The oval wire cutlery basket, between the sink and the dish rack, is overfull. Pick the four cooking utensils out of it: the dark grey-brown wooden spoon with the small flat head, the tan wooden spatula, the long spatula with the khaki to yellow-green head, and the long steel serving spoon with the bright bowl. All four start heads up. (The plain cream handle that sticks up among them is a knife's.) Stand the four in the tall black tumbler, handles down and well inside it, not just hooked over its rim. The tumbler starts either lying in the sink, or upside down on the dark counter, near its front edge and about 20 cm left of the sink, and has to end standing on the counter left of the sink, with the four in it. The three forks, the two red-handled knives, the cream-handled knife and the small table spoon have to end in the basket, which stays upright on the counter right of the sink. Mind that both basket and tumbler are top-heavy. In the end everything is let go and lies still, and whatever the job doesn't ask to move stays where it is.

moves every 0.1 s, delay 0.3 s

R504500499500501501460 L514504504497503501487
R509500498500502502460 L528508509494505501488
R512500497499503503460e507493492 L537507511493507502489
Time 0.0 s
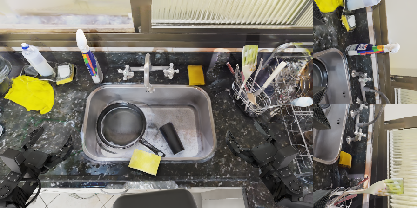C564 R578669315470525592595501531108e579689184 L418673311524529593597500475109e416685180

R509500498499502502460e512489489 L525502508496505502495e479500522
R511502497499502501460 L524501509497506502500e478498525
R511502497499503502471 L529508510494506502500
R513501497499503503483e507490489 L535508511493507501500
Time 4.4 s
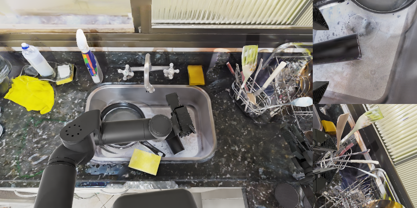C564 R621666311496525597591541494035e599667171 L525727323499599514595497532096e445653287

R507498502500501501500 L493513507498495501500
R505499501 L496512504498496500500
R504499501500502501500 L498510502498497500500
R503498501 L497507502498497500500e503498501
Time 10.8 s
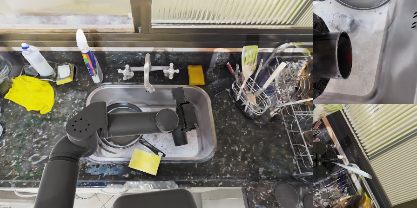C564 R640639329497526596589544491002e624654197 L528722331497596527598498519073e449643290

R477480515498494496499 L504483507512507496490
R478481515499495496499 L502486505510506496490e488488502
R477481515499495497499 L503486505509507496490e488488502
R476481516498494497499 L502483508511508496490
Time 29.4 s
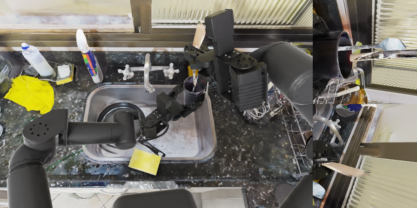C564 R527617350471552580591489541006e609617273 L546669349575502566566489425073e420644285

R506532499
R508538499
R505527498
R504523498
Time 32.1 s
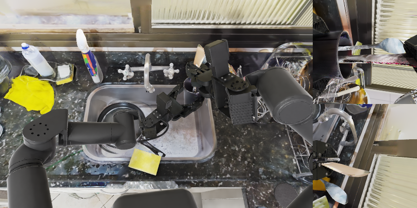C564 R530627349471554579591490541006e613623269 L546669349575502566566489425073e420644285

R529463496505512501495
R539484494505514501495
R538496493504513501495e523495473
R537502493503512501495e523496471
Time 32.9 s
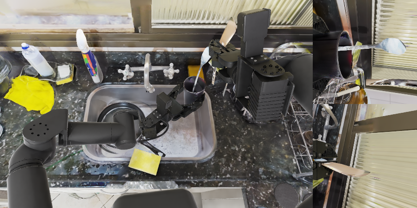C564 R546606347489546588598490517006e617612263 L546669349575502566566489425073e420644285

R525501495502508501495e511498480
R525502494502508501495e510497480
R532501493503511501495
R539501492503513501495
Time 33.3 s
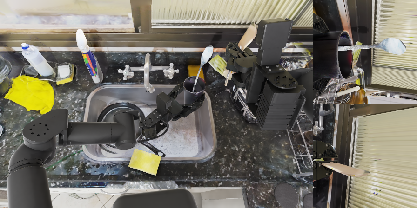C564 R558607345500543590600491504006e622614256 L546669349575502566566489425073e420644285

R525503495502508500495
R525505496502508500495
R531506496502510501495
R538508495503512501495
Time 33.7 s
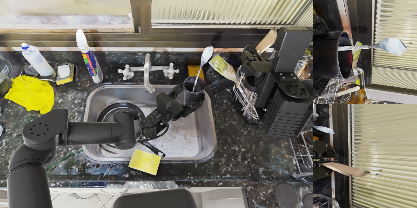C564 R570607343513539591599493489006e626614248 L546669349575502566566489425073e420644285

R525506497502508501495
R525509498501508501495
R531510500502510501495
R538514500502512501495
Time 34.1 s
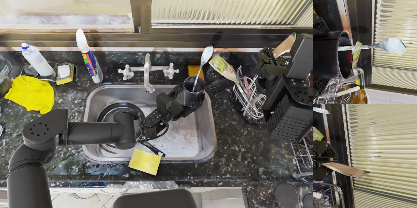C564 R582608341524536590597495476006e629617241 L546669349575502566566489425073e420644285

R525511500501508501495
R523513502501508501495
R528515504502509501495
R534520504502511501495
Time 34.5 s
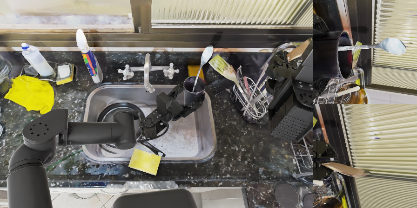C564 R594612342535533587593498463006e630618236 L546669349575502566566489425073e420644285

R523515503501507501495
R522517504500507501495
R528517506502509501495
R533522507502511501495
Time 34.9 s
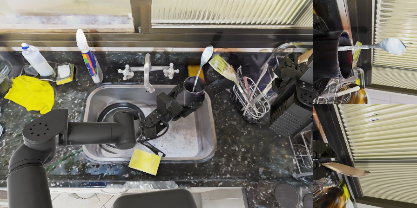C564 R604616343545530584588501452006e631620233 L546669349575502566566489425073e420644285

R523517505500507501495
R521520505500507501495
R526522506502508501495
R528529507501509501495
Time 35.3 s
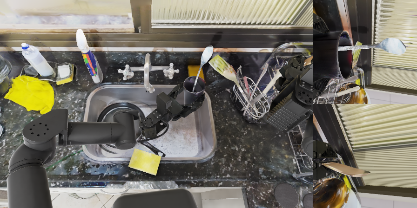C564 R615622346555528579582504442006e632621232 L546669349575502566566489425073e420644285

R517534506500506501495
R505539506499503501495
R499534504
R498534503
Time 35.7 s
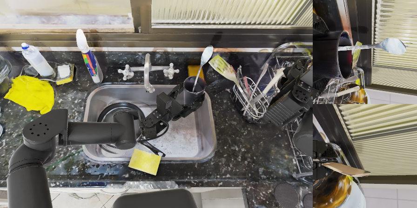C564 R624630348563526574575507434006e632623232 L546669349575502566566489425073e420644285

R499536503
R498533502
R499533500
R499534500
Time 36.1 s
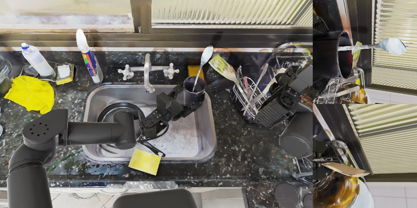C564 R623643350563526573574508434006e631625234 L546669349575502566566489425073e420644285

R499534500
R499528500
R500523500
R500522500
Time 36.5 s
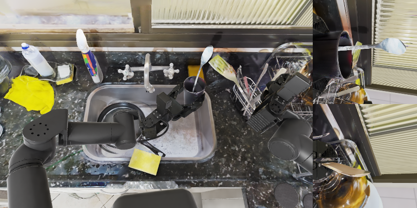C564 R623655350563527573574507433006e631628235 L546669349575502566566489425073e420644285

R500519500
R500513500
R500510500
R500509500
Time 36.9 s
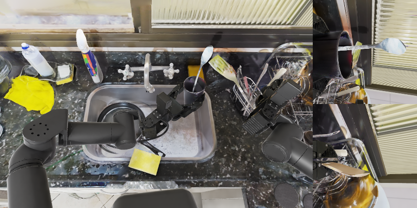C564 R623662350563527573574507433006e631629237 L546669349575502566566489425073e420644285

R500510500
R500509500
R500508500
R500509500
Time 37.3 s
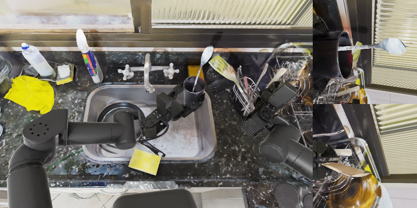C564 R623664350563527573574507433006e630630237 L546669349575502566566489425073e420644285

R500507501
R500505501
R500502500
hold
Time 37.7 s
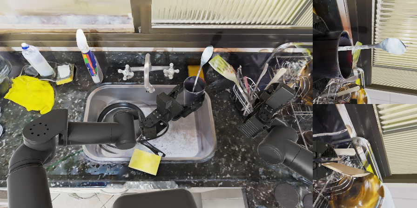C564 R623667350563527573574507433006e630631238 L546669349575502566566489425073e420644285

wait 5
R500501500500500500514
R500501500500500500513
R500500500500500500511
R500500501500500500505
hold
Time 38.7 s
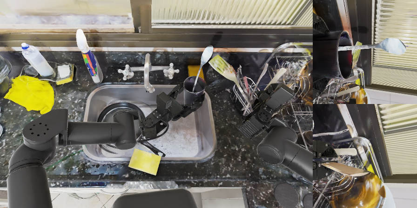C564 R623668350563527573574507433013e630631238 L546669349575502566566489425073e420644285

hold
hold
hold
R497494496
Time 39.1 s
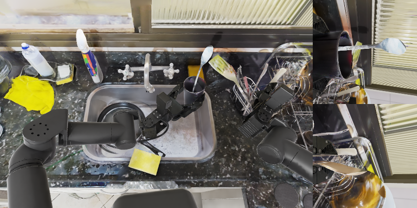C564 R623668350563527573574507433017e630631238 L546669349575502566566489425073e420644285

R493488492
R495489494
R498494498
hold
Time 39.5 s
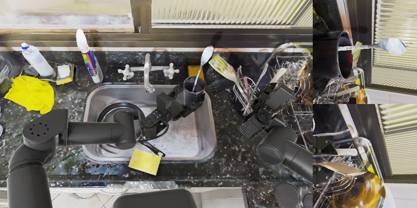C564 R621667349563528573574506433017e630631238 L546669349575502566566489425073e420644285

hold
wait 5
R500500500500500500482
R500500500500500500482
R500500500500500500488
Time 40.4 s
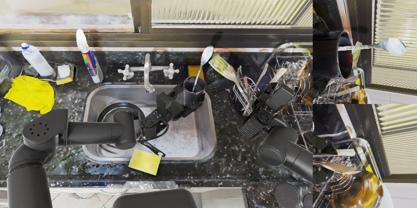C564 R621665348563527573574507433017e630630237 L546669349575502566566489425073e420644285

hold
hold
hold
R500487500
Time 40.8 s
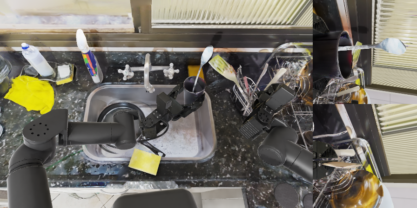C564 R621665348563527573574507433005e630630237 L546669349575502566566489425073e420644285

R500473500
R500460501
R500457500502499500496
R500451497502496500496
R500446495501494500496
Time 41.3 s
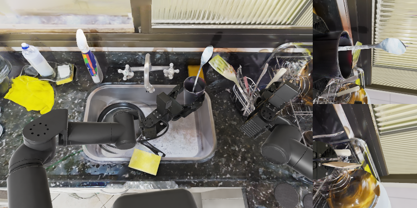C564 R621658348563529572574506433005e631628235 L546669349575502566566489425073e420644285

R498443493502492499496
R495442492503490499496
R489446487502488500496
R484447483502486500496
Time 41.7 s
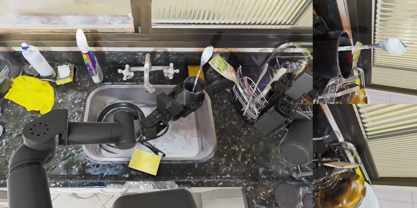C564 R620639346557529577579505440005e632623227 L546669349575502566566489425073e420644285

R490466489502491500496e499490478
R499484496503498500496e499492491
hold
R498502501
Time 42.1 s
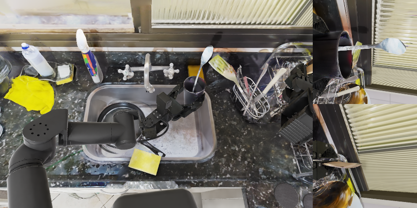C564 R616621341544527586588507453005e633620218 L546669349575502566566489425073e420644285

hold
hold
hold
hold
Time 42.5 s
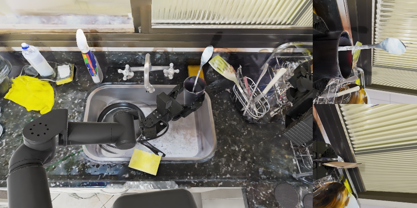C564 R616621341543527586588507453005e632619217 L546669349575502566566489425073e420644285

R486493502498495500496
R473486503496491499496
R468478505497489499496
R480483504499493500496
R480483503499493500496
R473483503497490499496
R467478505497489499496
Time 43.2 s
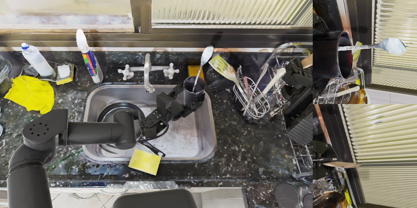C564 R605616342533531589593504465005e632619222 L546669349575502566566489425073e420644285

R479483504498493500496
R478485504498493500496
R473484503497491500496
R466481504497489500496
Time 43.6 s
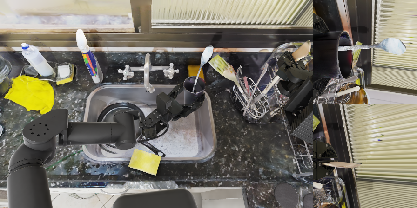C564 R594611343521536591597502477005e632618230 L546669349575502566566489425073e420644285

R479485503499493500496
R477488504498493500496
R471489503497492500496
R463487504497490500496
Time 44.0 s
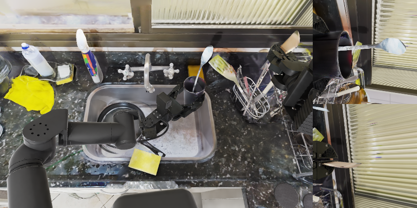C564 R583606344510539591599501489005e629617240 L546669349575502566566489425073e420644285

R476490503498493500496e491497522
R476494503498494500496
R470497503498493499496
R462497503497491499496
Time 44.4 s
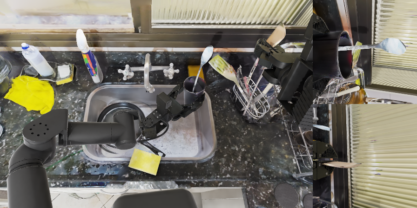C564 R571602345499543590600500501005e626616249 L546669349575502566566489425073e420644285

R475498502498495500496
R475499503498495500496
R470500503497494499496e490488512
R462500503497492499496e487485514
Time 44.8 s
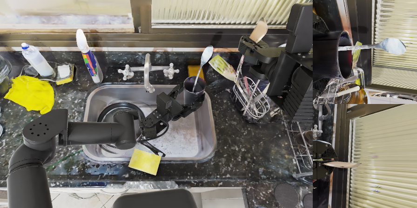C564 R559601346491546588599500511005e621614257 L546669349575502566566489425073e420644285

R476498502499495500496
R475500502498495500496
R469500503497494500496
R461501502497492499496
